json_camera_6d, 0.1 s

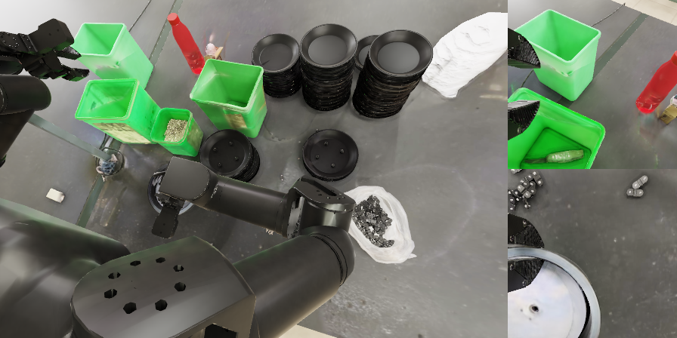R -184 89 835, -2 24 97, -95 -31 6, 11. L -504 -302 762, 9 -27 96, 40 89 21, 38. Camera 857, -18 -33 -93
{"right": {"position": [-0.184, 0.089, 0.835], "rotation": [-0.311, 0.921, -0.236, -0.950, -0.306, 0.061], "gripper": 0.011}, "left": {"position": [-0.504, -0.302, 0.762], "rotation": [0.913, -0.363, -0.187, 0.398, 0.892, 0.213], "gripper": 0.038}}

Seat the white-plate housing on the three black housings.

{"right": {"position": [-0.166, 0.121, 0.814], "rotation": [-0.341, 0.921, -0.185, -0.933, -0.356, -0.051], "gripper": 0.000}, "left": {"position": [-0.504, -0.302, 0.762], "rotation": [0.913, -0.362, -0.187, 0.398, 0.892, 0.213], "gripper": 0.039}}
